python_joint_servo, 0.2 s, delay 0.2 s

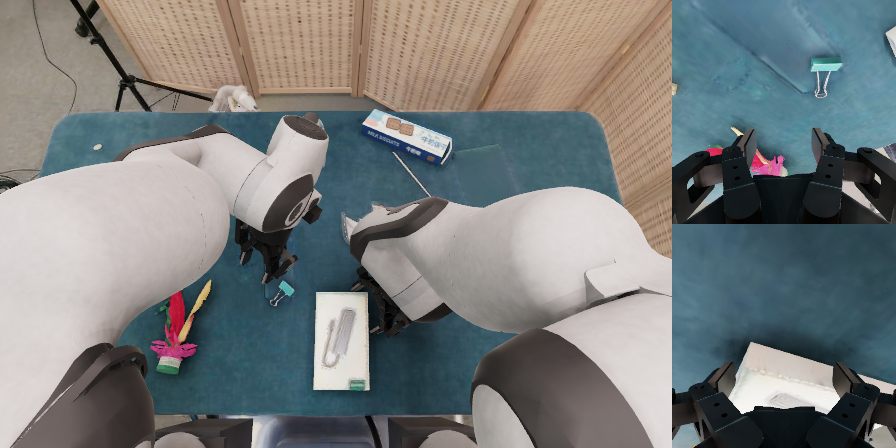R joints 1 12 14 -157 63 149 -24, 298 -106 21, -19 47 -86, -92 -39 -1, 85. L joints -40 16 14 -131 5 115 -32, 368 109 100, -40 35 -85, -66 -75 0, 50. Camera 151 -47 873, 37 0 -93, -1 -100 0
right.servo_j([0.019, 0.208, 0.242, -2.745, 1.100, 2.597, -0.413])
right.gripper.move(0.085)
left.servo_j([-0.692, 0.277, 0.249, -2.278, 0.093, 2.006, -0.558])
left.gripper.move(0.050)

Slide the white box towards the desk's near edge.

right.servo_j([0.034, 0.190, 0.260, -2.770, 1.130, 2.610, -0.394])
left.servo_j([-0.692, 0.277, 0.249, -2.278, 0.093, 2.006, -0.554])
